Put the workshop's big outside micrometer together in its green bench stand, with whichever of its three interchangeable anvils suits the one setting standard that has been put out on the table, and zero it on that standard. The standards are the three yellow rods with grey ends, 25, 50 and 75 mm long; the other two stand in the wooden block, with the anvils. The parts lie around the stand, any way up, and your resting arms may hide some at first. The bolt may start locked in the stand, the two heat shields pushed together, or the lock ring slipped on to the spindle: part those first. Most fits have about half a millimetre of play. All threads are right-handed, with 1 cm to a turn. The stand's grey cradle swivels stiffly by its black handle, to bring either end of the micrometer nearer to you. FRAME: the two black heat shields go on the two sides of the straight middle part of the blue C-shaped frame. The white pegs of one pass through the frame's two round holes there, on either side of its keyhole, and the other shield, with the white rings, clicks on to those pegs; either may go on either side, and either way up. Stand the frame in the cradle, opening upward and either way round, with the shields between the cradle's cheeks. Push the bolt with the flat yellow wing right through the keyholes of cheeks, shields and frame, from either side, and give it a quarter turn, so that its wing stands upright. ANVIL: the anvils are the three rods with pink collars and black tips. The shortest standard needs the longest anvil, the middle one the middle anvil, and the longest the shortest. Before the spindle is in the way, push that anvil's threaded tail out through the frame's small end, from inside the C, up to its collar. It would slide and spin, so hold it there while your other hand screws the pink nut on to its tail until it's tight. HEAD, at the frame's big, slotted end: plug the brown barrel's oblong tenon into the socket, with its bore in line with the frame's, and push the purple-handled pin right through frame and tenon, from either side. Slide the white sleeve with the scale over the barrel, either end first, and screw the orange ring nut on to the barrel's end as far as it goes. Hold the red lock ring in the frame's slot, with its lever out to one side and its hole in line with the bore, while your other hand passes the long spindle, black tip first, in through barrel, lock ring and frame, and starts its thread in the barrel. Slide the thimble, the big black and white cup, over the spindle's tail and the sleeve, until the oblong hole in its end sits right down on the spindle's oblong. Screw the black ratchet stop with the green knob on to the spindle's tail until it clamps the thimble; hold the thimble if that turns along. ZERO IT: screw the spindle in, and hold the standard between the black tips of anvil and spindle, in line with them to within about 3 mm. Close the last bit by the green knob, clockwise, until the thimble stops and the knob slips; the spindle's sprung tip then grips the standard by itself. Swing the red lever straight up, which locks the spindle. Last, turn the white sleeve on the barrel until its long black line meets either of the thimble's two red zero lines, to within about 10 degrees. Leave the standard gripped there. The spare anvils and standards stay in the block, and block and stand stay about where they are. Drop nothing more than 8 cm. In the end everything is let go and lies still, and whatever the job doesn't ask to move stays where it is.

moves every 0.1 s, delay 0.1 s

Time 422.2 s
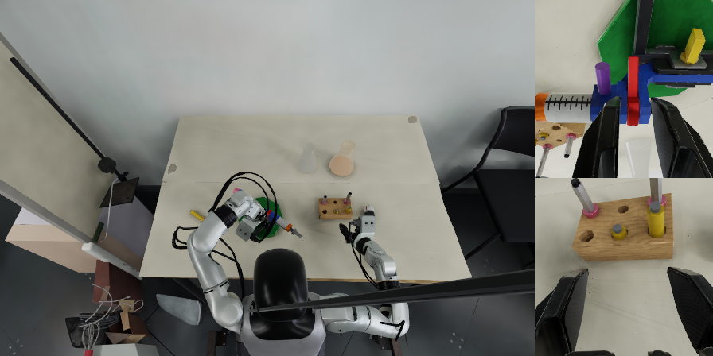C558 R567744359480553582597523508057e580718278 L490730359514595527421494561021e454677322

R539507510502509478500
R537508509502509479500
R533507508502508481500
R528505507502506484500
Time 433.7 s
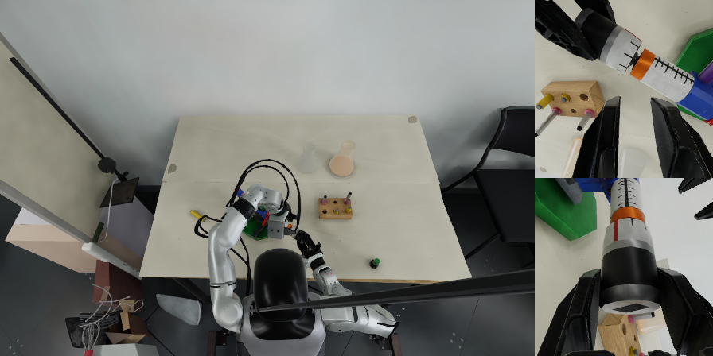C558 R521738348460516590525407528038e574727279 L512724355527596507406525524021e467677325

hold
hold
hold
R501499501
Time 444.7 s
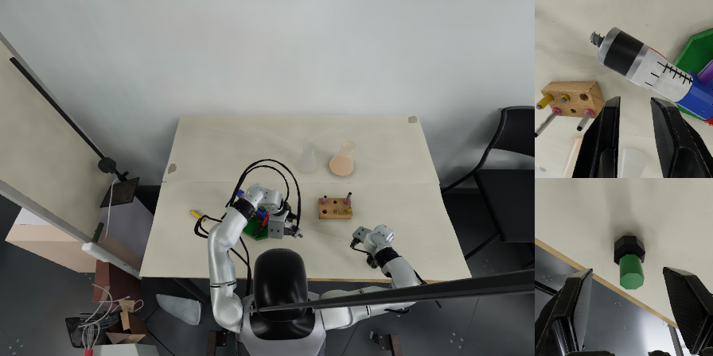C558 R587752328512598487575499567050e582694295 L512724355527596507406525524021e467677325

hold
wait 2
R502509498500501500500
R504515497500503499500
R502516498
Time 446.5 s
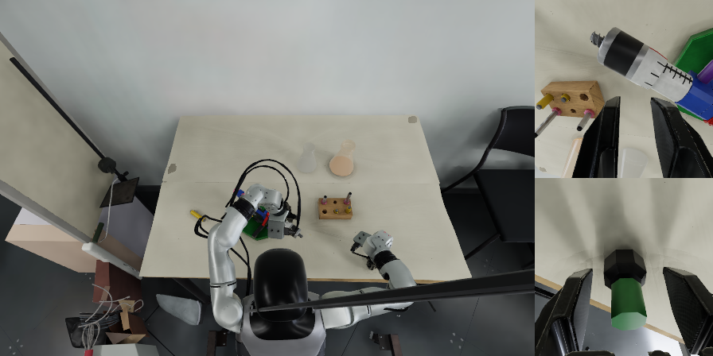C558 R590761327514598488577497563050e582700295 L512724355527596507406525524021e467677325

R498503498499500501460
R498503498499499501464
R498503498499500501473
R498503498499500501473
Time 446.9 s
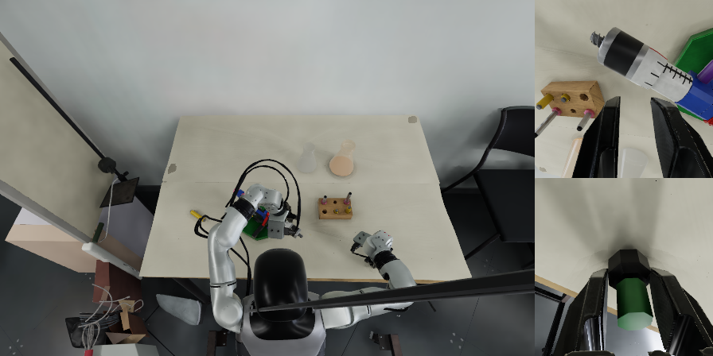C558 R590761327514598488577497563028e582700295 L512724355527596507406525524021e467677325

R498503498499500501473
R498502498
R498502498
R499502499
R498502499
R498502498
R499502498
R499502498
R499502498
R498502499
R498502498
R499502498
R498502499
R499502498
R499491498 L498502499506504503533
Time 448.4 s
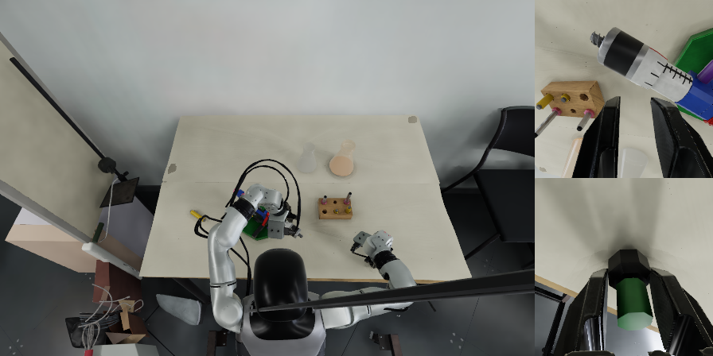C558 R590761327514598487577497563028e582699295 L512724355527596507406525524021e467677325

R498479498 L497504499511509505533
R494476500505495499490 L496504499516512507519
R489479505511491497490 L498503499518513507500
R483486509515487497490 L497502499519513507500
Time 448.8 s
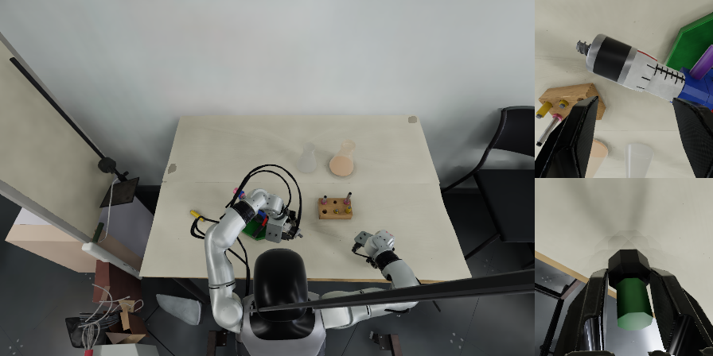C558 R589756325515598489575496566028e583696293 L510726354522596516408515536053e465675324

R480488514518485497490 L498502499518514507500
R479489515519484496490 L498501499518514507500
R477488518521483496490 L498500499518514507500
R476486520521482497490e501497484 L498499499519514506500
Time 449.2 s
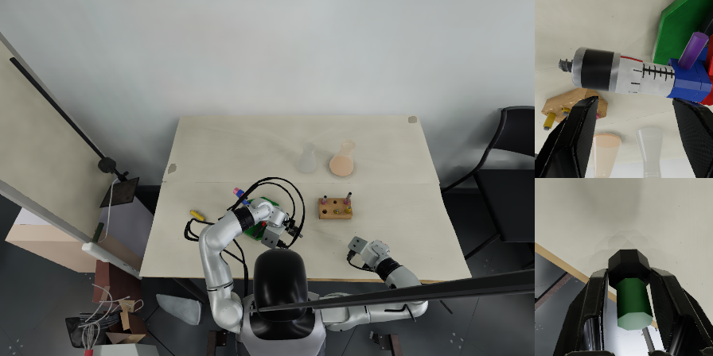C558 R585755325521598507564482575028e583690287 L509727353517593532414498551053e462673322

R476483525523482497490e503509481 L499499498519514506500
R480479530526481494490 L499499498519514507500
R484483520522483492490 L499499499519514507500
R484486514520483493490 L499499499519514506500
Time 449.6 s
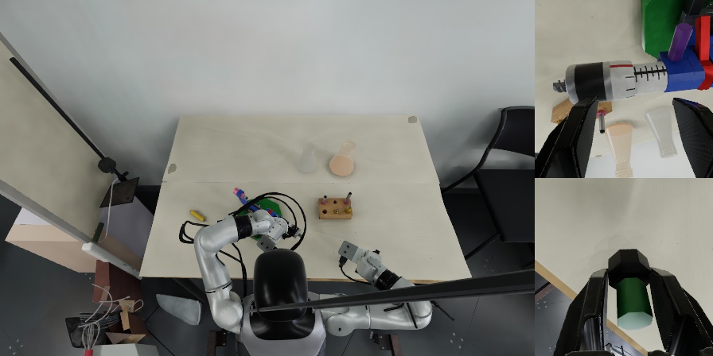C558 R577753329518593532549464579028e584692281 L508728352515587547425479563053e460672321

R484487513520483493490 L499498499519514506500
R482488512520483494490 L500498499519514506500
R481488513520482494490 L500499499519514507500
R480489511519483494490 L500499499519514507500
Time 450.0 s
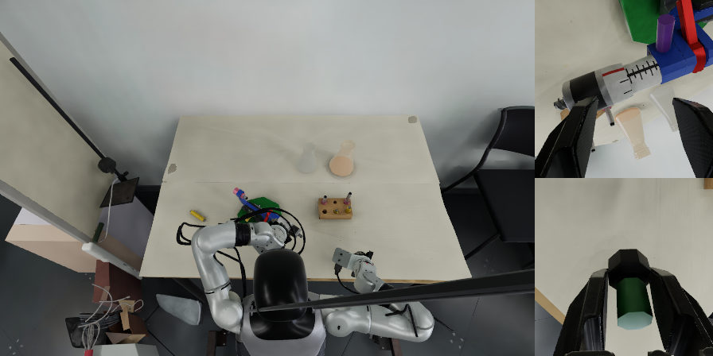C558 R572750331516583554532444577028e584693275 L507728351517577562438459567053e458672320

R480490509518483494490 L499501498518513507500
R478490509518483495490 L499502498518514507500
R476488511519483497490 L500502498518514507500
R476488511519483497490 L501503498518514507500
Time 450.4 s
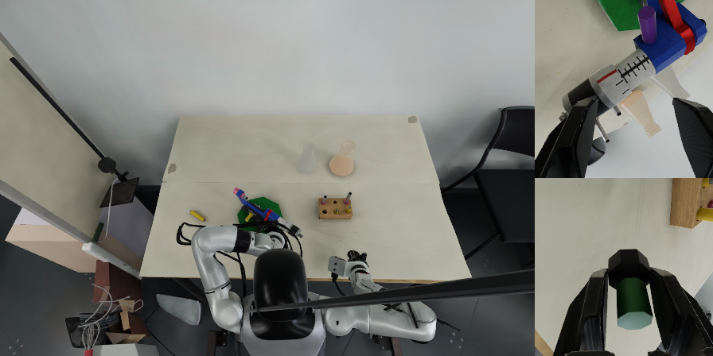C558 R567749333509570571512428569028e583688276 L506728350521564574454440565053e458672321

R477489509519483496490 L502503497517514507500
R479493505517484496490 L503503497517514507500
R481495502516485496490 L503503497518515507500
R482495501516485496490 L503504497518515507500
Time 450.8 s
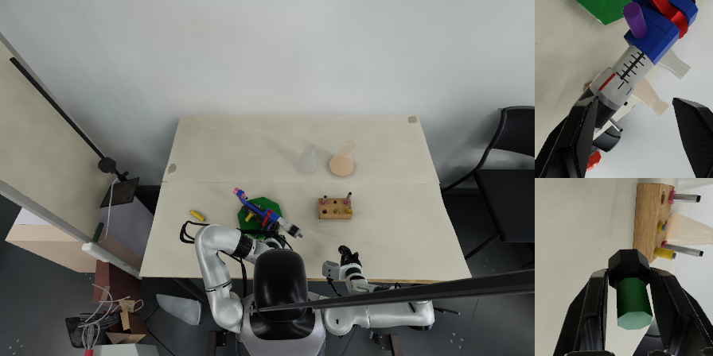C558 R558745337495551586496414551028e582686284 L506729350528551581470424558053e460675322

R485497499514487496490 L503504497518515507500
R487495502516488496490 L505504497518514507500
R485489507519487497490 L505504497518514508500
R484489507519487496490e500517504 L506505497518514508500
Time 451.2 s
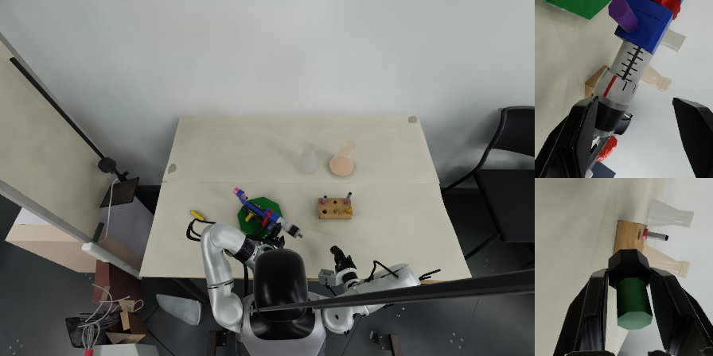C558 R552745336480537591484407534028e578687298 L507731349537537585485412544053e462679325

R483488507519486496490 L505506498517515507500
R480485510521484495490 L507507498517515507500
R479484511522483495490 L508507498518515507500
R479486509520483495490 L509508498518514508500
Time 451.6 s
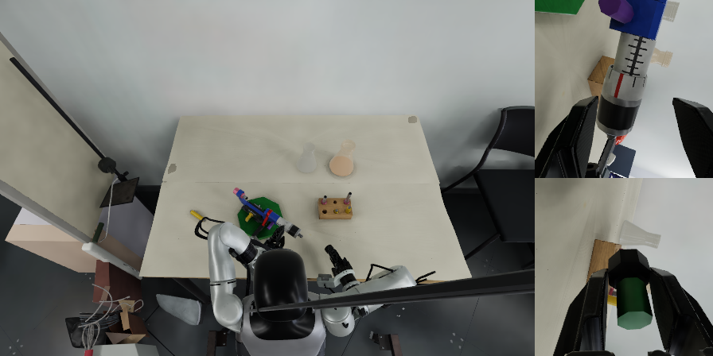C558 R547744337466521592476404513028e579693298 L509733349548524584500404527053e466684327

R478484510521482495490 L508509499518514508500
R478483510521482495490 L506506499512510505500
R479482509519482495490 L503502499506505502500
R485482509515487497490 L501500498
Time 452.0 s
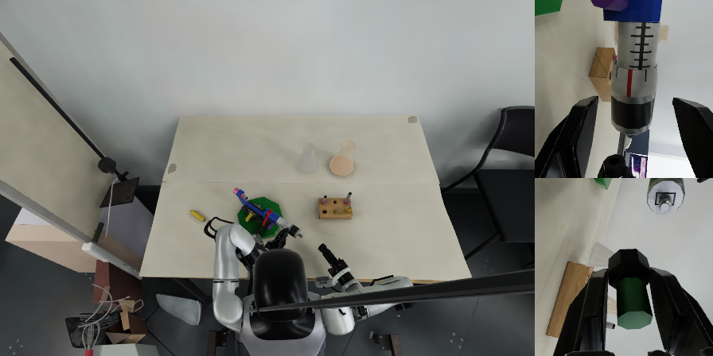C558 R540742338450506586471405490028e580698293 L511736349557514581510401510053e470689328

R492488505509493498490e501502493 L501502497
R497496500503498499490e501501493 L501502497
R497495501 L501502497
R497495502 L501501498
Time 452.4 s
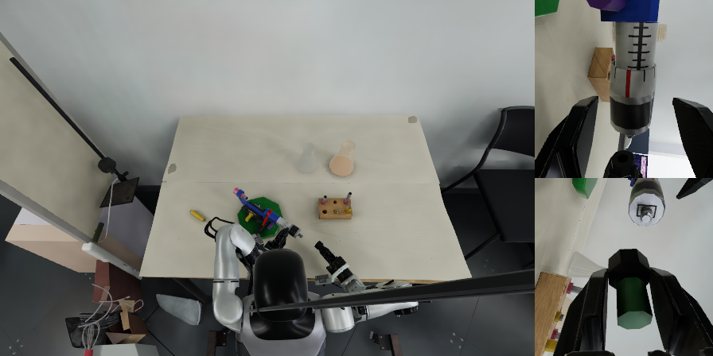C558 R538739340443499582471407479028e581700291 L512736349557513581511401509053e470689328

R499498500
hold
hold
hold
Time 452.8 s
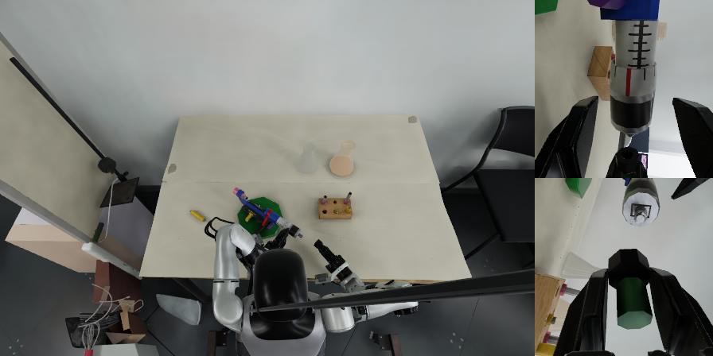C558 R537738340442498582471407477028e581699291 L512736349558513580511401508053e470690328

hold
R499479499502495495490
R498458499505489490490
R494450498506486486490
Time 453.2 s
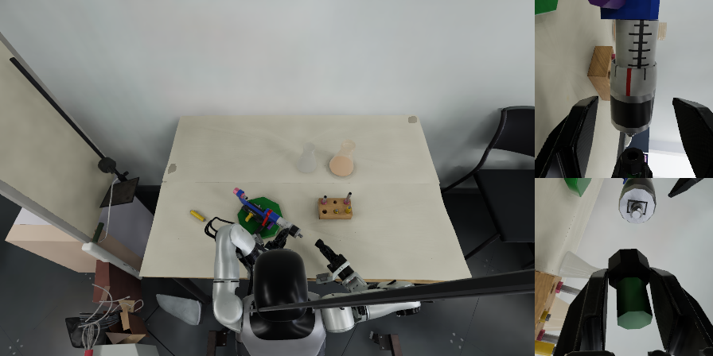C558 R538734340440500580467409475028e581695290 L512736349558513580511401508053e470690328

R490457497505485485490
R490463497504488483490
R491465498504490482490
R492467499504495481490e490476468
